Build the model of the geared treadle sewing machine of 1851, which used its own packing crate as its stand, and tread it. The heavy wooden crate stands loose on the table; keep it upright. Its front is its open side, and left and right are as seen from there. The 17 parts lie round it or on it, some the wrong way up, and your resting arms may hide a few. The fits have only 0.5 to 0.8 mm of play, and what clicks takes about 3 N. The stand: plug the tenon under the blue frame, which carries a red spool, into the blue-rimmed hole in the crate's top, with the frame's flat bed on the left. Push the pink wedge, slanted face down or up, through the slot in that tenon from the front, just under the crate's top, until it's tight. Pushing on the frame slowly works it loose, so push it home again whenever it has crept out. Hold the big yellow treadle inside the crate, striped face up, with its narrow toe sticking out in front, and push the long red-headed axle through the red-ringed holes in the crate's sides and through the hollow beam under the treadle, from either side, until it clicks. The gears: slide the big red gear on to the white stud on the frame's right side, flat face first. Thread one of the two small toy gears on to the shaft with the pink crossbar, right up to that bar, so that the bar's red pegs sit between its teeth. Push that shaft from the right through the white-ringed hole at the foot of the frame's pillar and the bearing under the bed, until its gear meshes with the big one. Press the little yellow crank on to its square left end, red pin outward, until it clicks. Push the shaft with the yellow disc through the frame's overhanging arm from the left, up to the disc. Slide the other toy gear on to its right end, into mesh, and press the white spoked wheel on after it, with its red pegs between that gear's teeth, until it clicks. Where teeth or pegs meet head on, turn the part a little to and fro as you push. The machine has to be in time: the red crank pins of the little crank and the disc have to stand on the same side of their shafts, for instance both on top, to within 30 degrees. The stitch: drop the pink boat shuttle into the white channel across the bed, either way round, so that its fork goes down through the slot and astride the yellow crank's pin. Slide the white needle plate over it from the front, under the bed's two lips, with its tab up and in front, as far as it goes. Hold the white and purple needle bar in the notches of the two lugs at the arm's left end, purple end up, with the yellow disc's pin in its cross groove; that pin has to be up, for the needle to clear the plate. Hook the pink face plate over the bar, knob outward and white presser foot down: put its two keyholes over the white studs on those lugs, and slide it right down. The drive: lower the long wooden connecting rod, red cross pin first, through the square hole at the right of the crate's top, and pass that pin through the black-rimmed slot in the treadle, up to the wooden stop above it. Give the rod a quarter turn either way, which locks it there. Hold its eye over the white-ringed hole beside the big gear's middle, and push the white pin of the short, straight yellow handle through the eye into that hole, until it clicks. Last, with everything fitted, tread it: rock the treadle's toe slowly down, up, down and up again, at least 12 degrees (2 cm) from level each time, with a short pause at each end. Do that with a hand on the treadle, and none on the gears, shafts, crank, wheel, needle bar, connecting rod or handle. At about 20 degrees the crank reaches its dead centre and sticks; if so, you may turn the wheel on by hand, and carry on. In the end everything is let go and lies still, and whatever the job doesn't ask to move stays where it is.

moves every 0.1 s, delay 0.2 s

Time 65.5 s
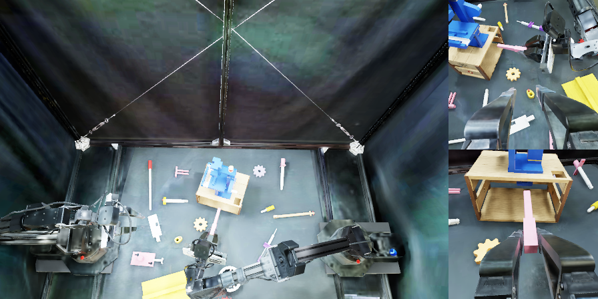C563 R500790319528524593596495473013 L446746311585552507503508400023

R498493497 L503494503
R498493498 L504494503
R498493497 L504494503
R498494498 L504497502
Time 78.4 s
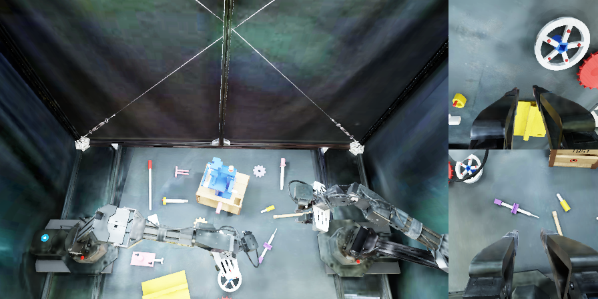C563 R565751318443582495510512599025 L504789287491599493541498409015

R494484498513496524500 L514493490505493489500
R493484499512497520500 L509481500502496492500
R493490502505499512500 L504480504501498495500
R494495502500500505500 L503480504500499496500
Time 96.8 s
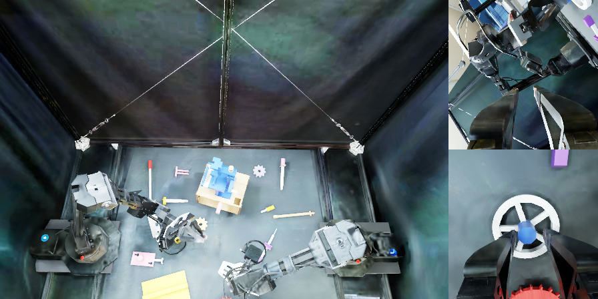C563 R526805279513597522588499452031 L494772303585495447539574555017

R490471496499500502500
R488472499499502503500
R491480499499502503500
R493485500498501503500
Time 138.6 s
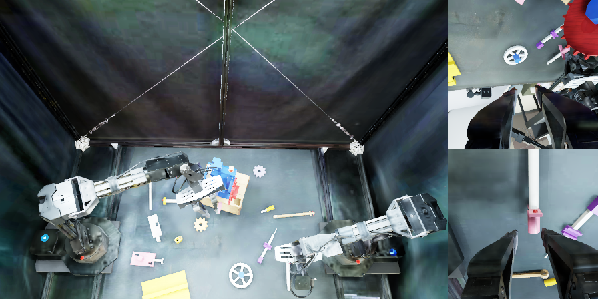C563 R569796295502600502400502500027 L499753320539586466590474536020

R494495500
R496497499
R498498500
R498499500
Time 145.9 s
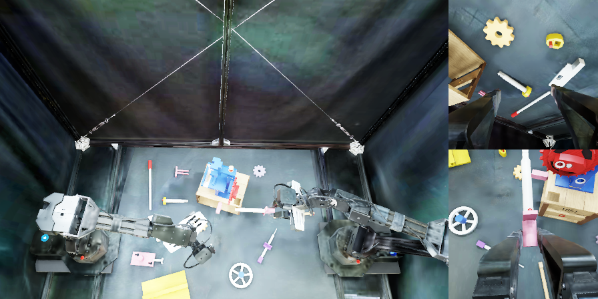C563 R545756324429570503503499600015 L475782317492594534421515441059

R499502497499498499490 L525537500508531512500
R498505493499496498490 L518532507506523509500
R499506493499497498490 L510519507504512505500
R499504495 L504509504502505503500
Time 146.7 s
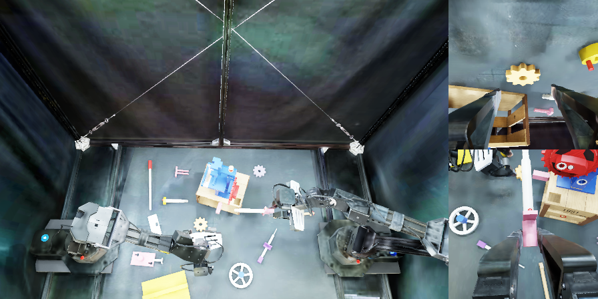C563 R544756324429570502502500600015 L487798318495588548401500489059

R500503498
R500502499
hold
hold
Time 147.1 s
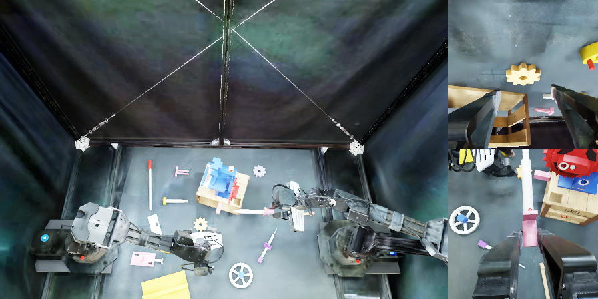C563 R544757323429571501501500600015 L487799318495587548401500489059

hold
L499506508501499500500
L498510514501498499500
L498513518
L495512515500497500500
L494513511
L494513507
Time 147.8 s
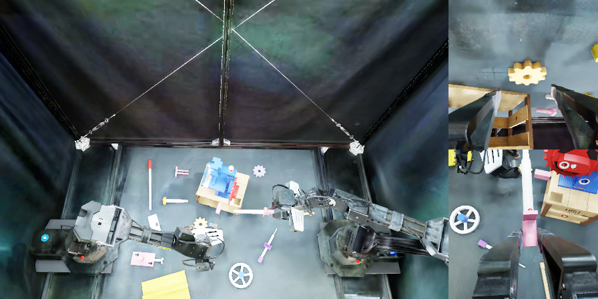C563 R544757323430571501501500600015 L488801323495587549401501488059

L494512505
L494509504
L494510502501501502500
L495511500
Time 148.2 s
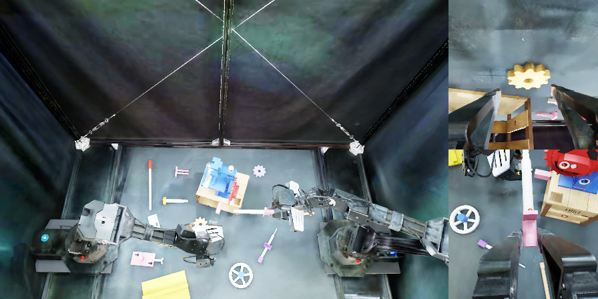C563 R544757323430571501501500600015 L488804325495587549401501487059

L495512499500502502500
L495509499
L495507499
L495505499
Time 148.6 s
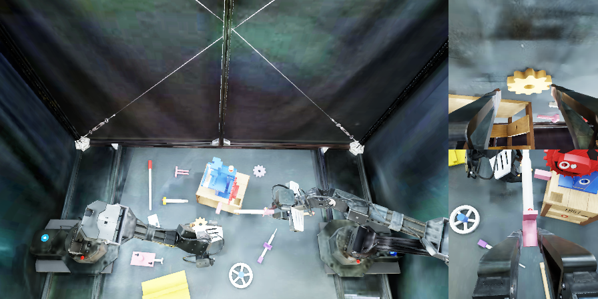C563 R544757323430571501501500600015 L488806326495587549401501489059

L495505499
L495504499
L495504499
L496504499
L497502499
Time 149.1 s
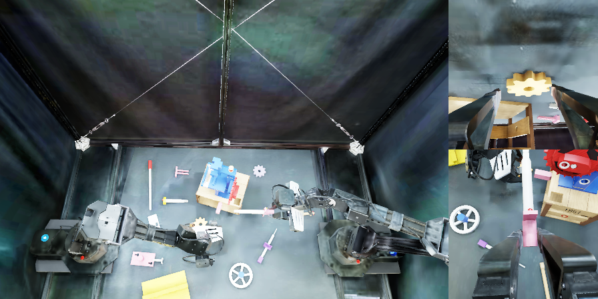C563 R544757323430571501501500600015 L487807326495587549401500489059

L498500500
hold
hold
hold
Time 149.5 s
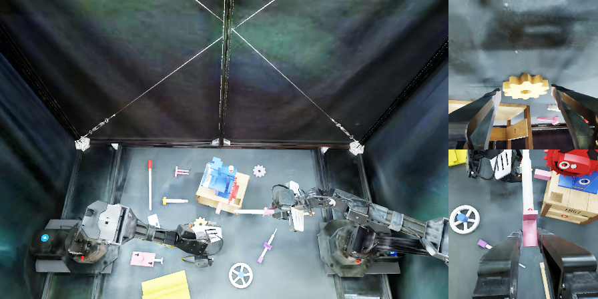C563 R544757323430571501501500600015 L487808326494587549401499489059

L500500500500500500482
L500500500500500500482
L500500500500500500490
L500500500500500500491
L500500500500500500491
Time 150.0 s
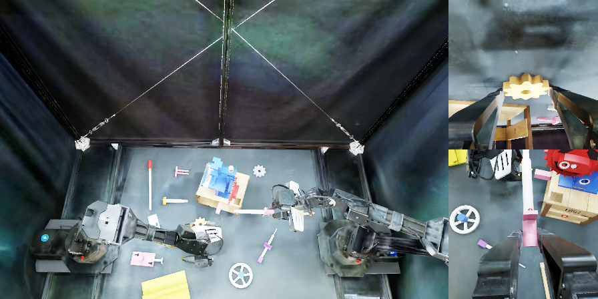C563 R544757323430571501501500600015 L487808326494587549401499489051

hold
R488508497500499499490 L502494499500500499490
R475515495 L503488499
R467519493500498498490 L506482498499500497490
R466516493 L507484498499501497490
R468511495 L508487498499501497490
R472507495 L508491499
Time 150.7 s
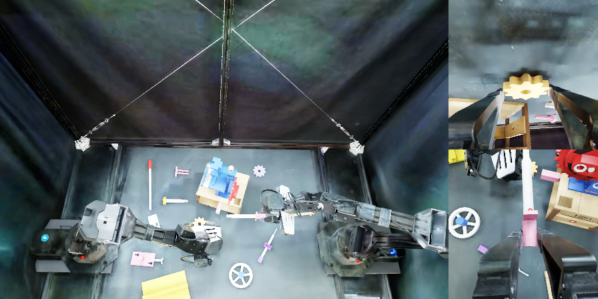C563 R537763321432573499499500600015 L486806326493587549401499489051

R477504496 L508492499500500497490
R481502497 L508492499500500497490
R487499499 L507492499500500497490
R488497500 L504496499
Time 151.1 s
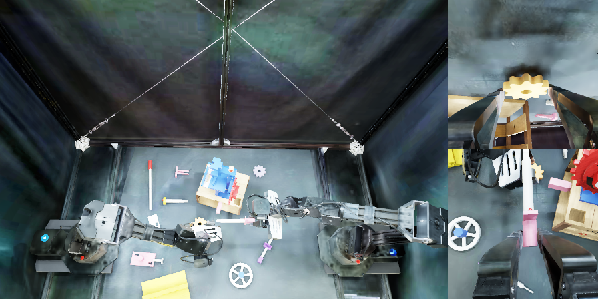C563 R529769319432574499499500600015 L486805326494587549401499489051

R489497500500501503490 L501499500
R488496499500501504490 L499502500
R488496499500501503490 L498504500501500501490
R488497499 L497505501
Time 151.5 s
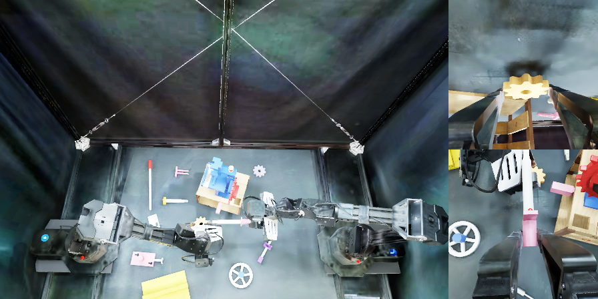C563 R526770318432573499500501600015 L487804326495587549401501490051

R488497499501501503490 L496506501
R490495500501501503490 L495507500
R493494500 L495507500
R495493500 L495507500
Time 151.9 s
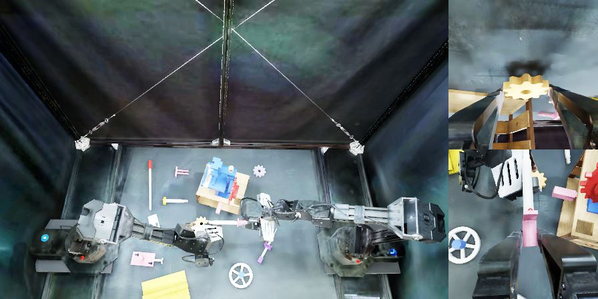C563 R523771318431572500500500600015 L488804326496587549401501490051

R495493501 L495507500
R495492501 L495507500
R497495501 L495507500
R499497500 L496505500
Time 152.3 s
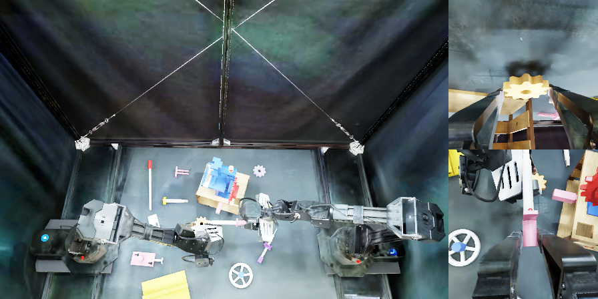C563 R522771318430572500501500600015 L488804326496587549401501489051

L497504500
L499502499
hold
hold
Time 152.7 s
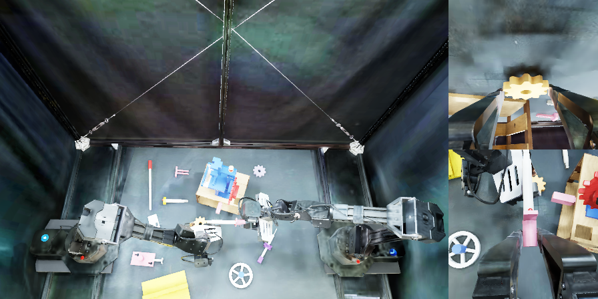C563 R522770318430571500501500600015 L486805326495587549401500489051

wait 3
L507494473492501492490
L514488446485503483490
L511473442476498473490
L503464452471492468490
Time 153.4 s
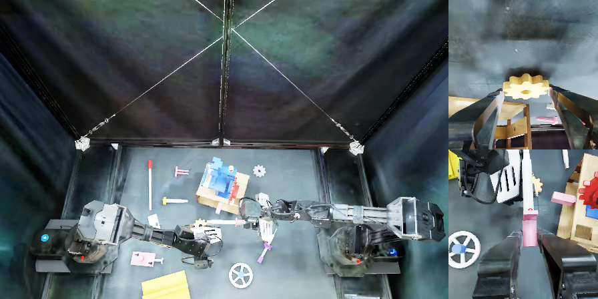C563 R522770318430571501501500600015 L487805322499589545401504490051

L489463476469483468490
L479466490468478469490
L479469496469474470490
L482472496469473471490
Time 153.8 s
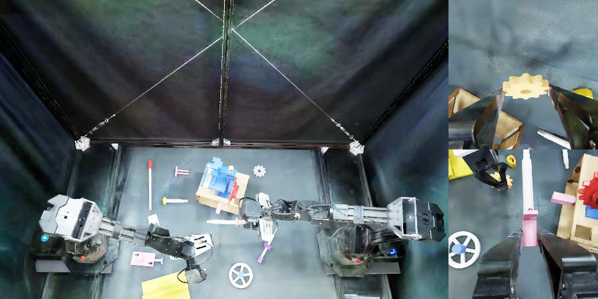C563 R522770318430571501501500600015 L487795305529594516409533473051

L491472493469473472490
L498472493469473472490
L505470495470472473490
L509469496470472474490
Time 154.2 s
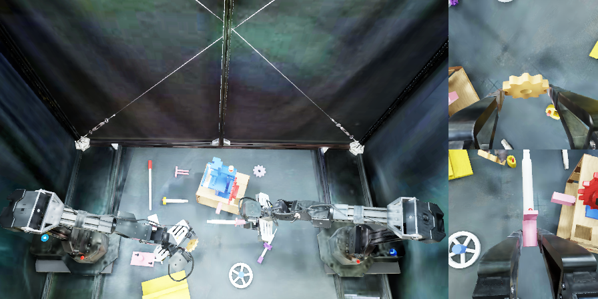C563 R522770318430571501501500600015 L481786302559581497438542434051

L513469519477471475490
L515473531485474478490
L511480537491476485490
L513483539497481490490
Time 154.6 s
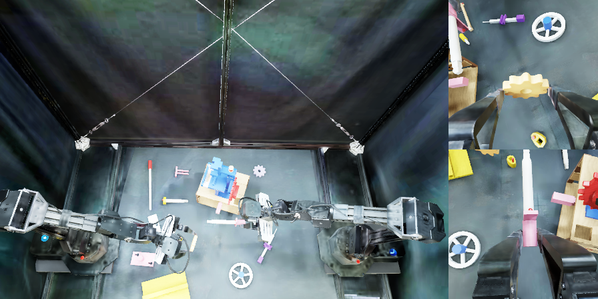C563 R522770318430571501501500600015 L484775303582558497475530408051

L517484541502486493490
L515488531503491496490
L511490518502495497490
L507494508
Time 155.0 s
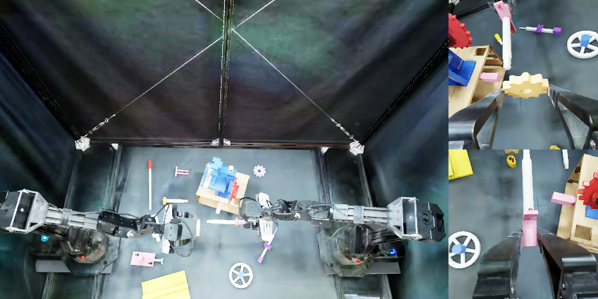C563 R522770318430571501501500600015 L487771314587548512496529404051

L506494505
L506495505
L506494505
L504496504
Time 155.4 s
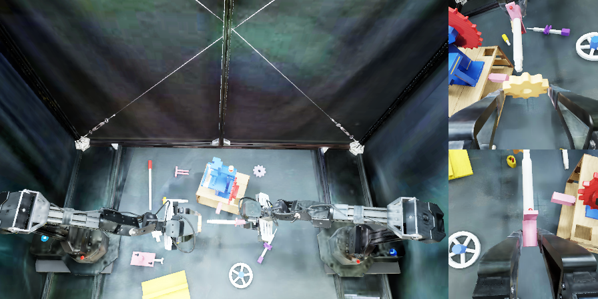C563 R522770318430571501501500600015 L488770316587548514498530405051

L503497503
L502499503
hold
hold
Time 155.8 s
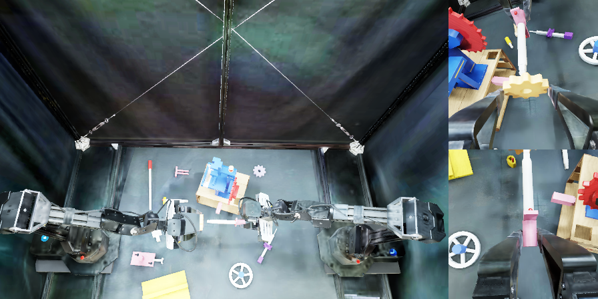C563 R522770318430571501501500600015 L489769317587546515500530405051

hold
hold
L502501501500501500490
L504502501
L506503502502502500490
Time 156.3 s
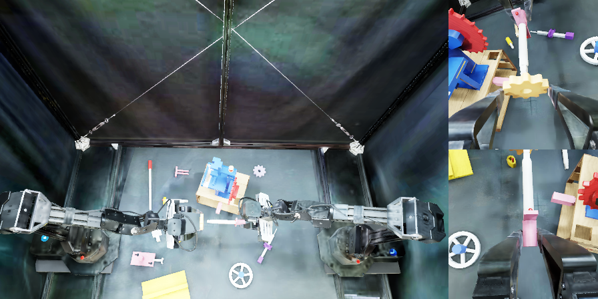C563 R522770318430571501501500600015 L490769317587546515500531405051

L507503501502502500490
L504502500
L502501500
hold
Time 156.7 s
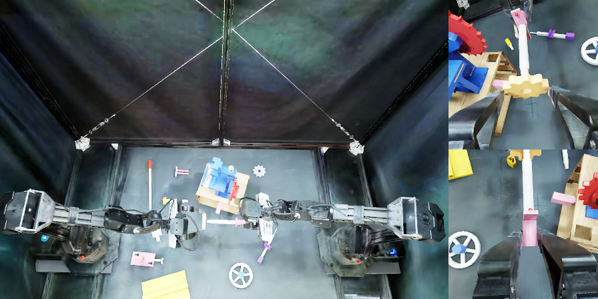C563 R522770318430571501501500600015 L492770318588546514498532405051

hold
hold
hold
hold
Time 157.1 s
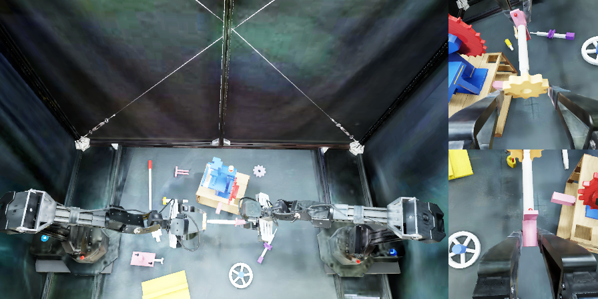C563 R522770318430571501501500600015 L492770318588546514498532405051

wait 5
L502500500
L503500499
L504499497500501499490
L504499494501502499490
L504500493501503500490
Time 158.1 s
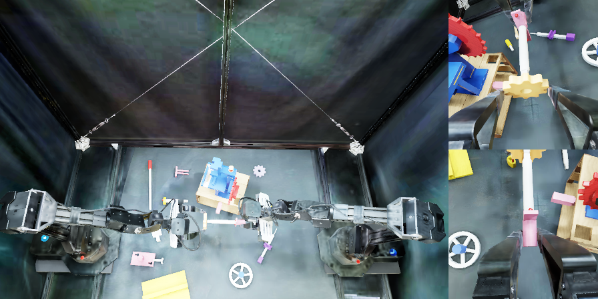C563 R522770318430571501501500600015 L493770318588546514498531405051

L504499494
L504499494
L506500495
L508499495
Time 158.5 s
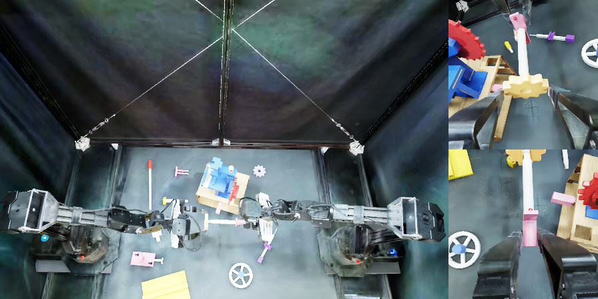C563 R522770318430571501501500600015 L494770318588545513497532405051

L507500495
L505499494
L504500494
L504501494
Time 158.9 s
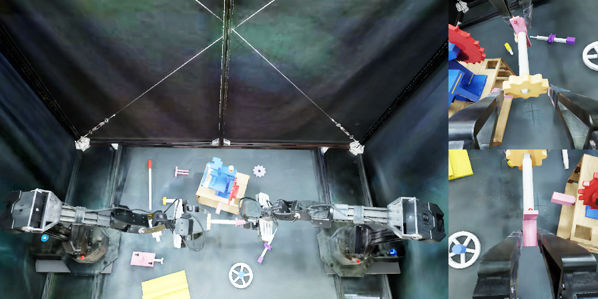C563 R522770318430571501501500600015 L496770318588545513498532405051

L503502494
L505501493500502501490
L507500493
L507499493
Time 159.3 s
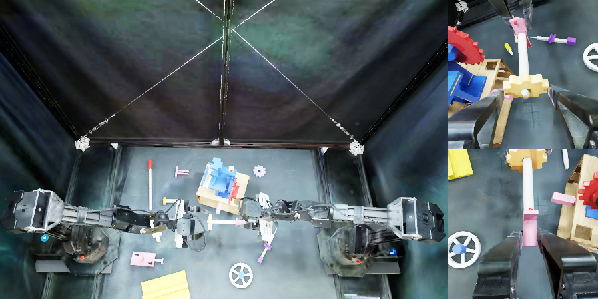C563 R522770318430571500501500600015 L497770318588546513498532405051

L507500493
L508500493
L507501493
L508500493
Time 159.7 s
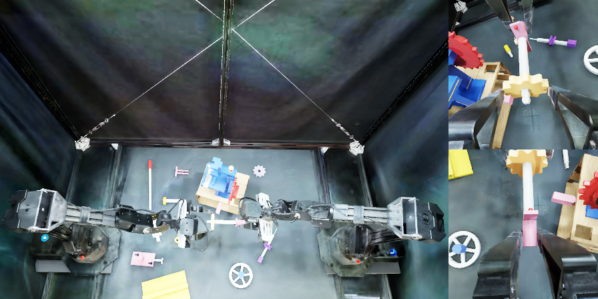C563 R522770318430571500501500600015 L499770318588546513498531405051

L508501493
L508500493
L507501493
L508501492
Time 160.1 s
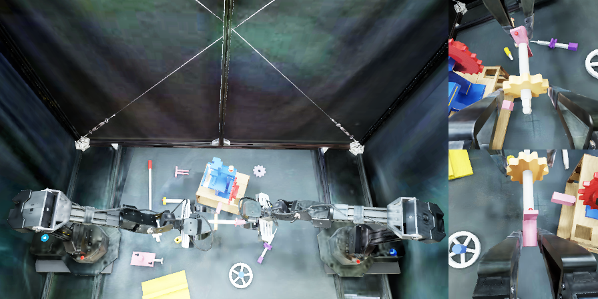C563 R522770318430571500501500600015 L502770318588546513498531405051

L507500492
L507500492
L508500492
L507501493
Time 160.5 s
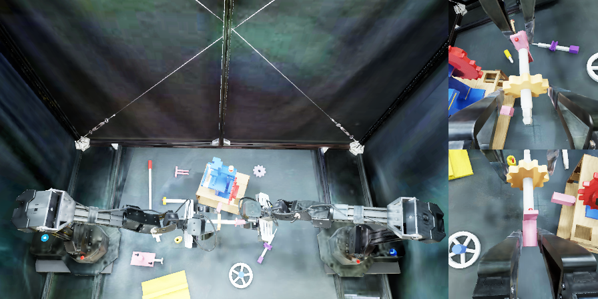C563 R522770318430571501501500600015 L505770318588546513498531405051

L507500492
L508500492
L507501492
L507500492
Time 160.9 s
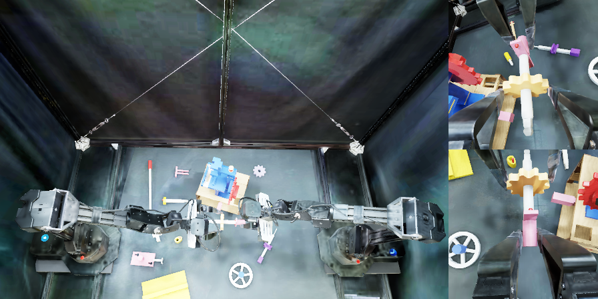C563 R522770318430571501501500600015 L507770318588546513498531405051

L507500492
L507500491
L507501492
L508500492
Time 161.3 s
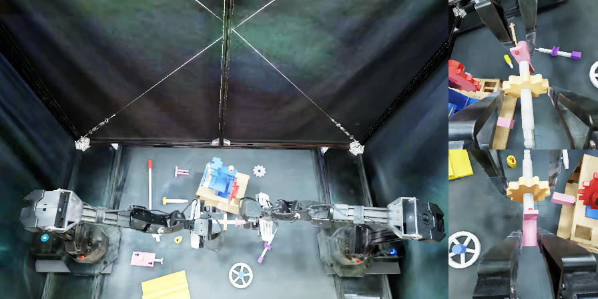C563 R522770318430571501501500600015 L510770318588546513498532405051

L507500492
L507500492
L507501492
L507500492
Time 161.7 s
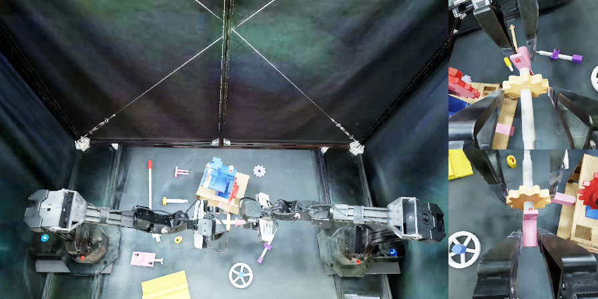C563 R522770318430571501501500600015 L512770318588546513498531405051

L507500492
L508500492
L506500492
L504501492
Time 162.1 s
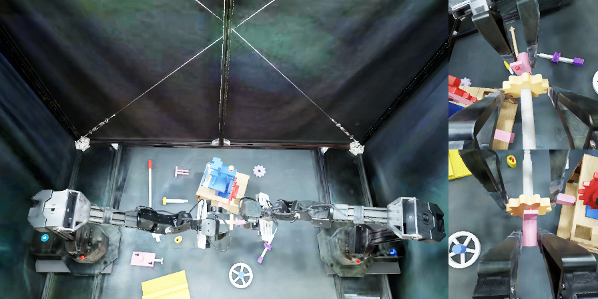C563 R522770318430571501501500600015 L515769318588546513498532405051

L503501492
L503500495
L503499497500501500490
L502499501
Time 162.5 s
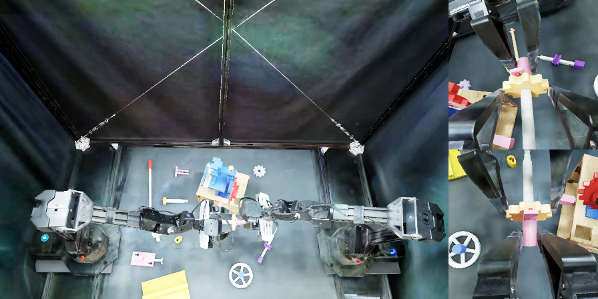C563 R522770318430571500501500600015 L517769317588546513498532405051

L500500500
L500500500
hold
L499499499
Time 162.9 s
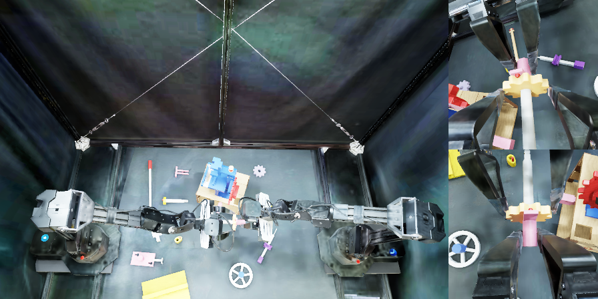C563 R522770318430572501501500600015 L517770318588546513497531405051

R498499499
R498499499
R499499499
R499499499
R499499499
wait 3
L499500500500499500514
L499500500500499500509
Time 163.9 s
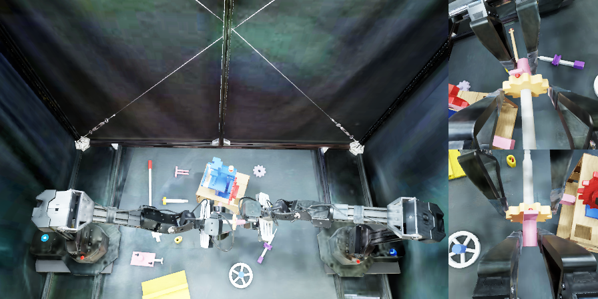C563 R522770318430571501501500600015 L517770318588546512497531405051

L500500500499499500507
hold
hold
hold
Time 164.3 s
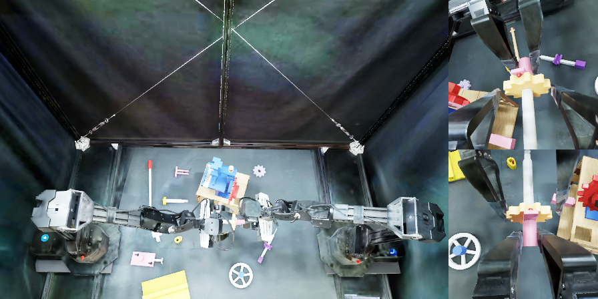C563 R521769318429571501501500600015 L517770318588546513498531405059

L488495497
L476490496
L466487499
L463489503500499501500
L463492504
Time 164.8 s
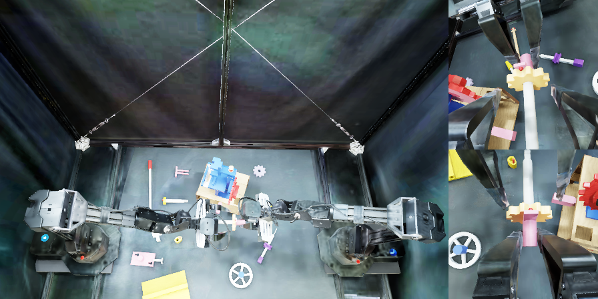C563 R522770318430571500501500600015 L512767318588545513498531405059

L467495503
L472498502498498501500
L479500503
L483501501
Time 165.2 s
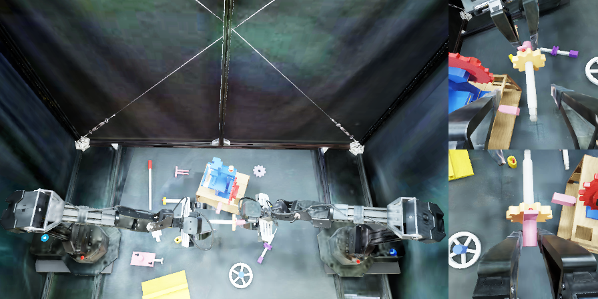C563 R522770318430571500501500600015 L501762318588545514498533406059

L486501499
L488501498498500501500
L489503498
L490503496
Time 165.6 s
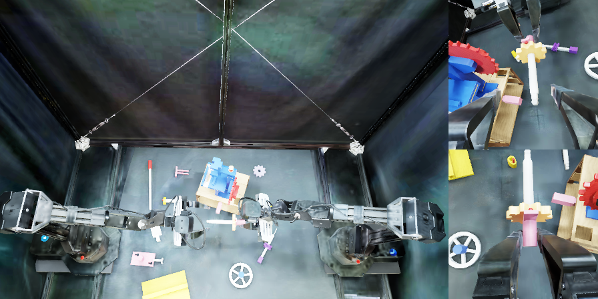C563 R522770318430571500501500600015 L496760318588545515499533406059

L490503497
L491503497
L493505496
L495506496
